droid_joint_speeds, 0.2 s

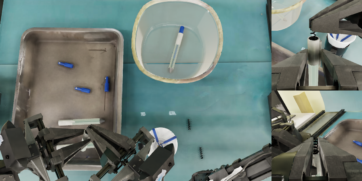R joints 30 32 3 -100 77 147, -79 84 213, 69 73 0, 68 -64 -36, 6. L joints -45 -3 49 90 63 -139, -89 106 176, 41 -85 -33, -88 -46 11, 17. Camera -157 -4 812, 26 0 -97, 1 -100 0

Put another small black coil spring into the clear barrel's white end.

[-0.01, 0.02, -0.03, 0.00, 0.01, 0.00, 0.67, 0.00, 0.00, 0.00, 0.01, 0.00, 0.00, 1.00]
